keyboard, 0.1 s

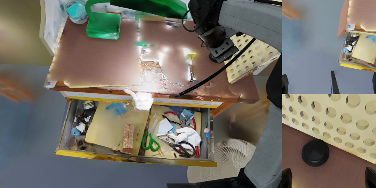R 321 444 427, 65 71 27, 39 -1 -92, 84. L -385 237 157, -5 88 47, 99 -1 12, 98. Camera 545, 6 89 46, 100 -7 0

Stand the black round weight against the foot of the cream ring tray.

esc
